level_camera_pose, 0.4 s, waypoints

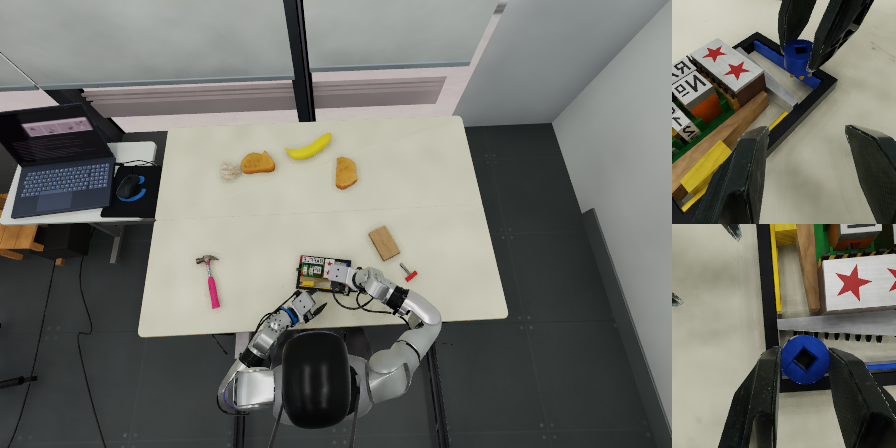R 14 1052 189, -51 86 7, 20 4 98, 26. L -50 1045 143, 71 47 52, 60 0 -80, 44. Camera 1104, 0 94 35, 100 0 0
R504763297449586507520504598026 L487761286571547552560500420044

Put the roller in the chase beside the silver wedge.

R503765297449586507519504598014 L487761286571547553560500420045
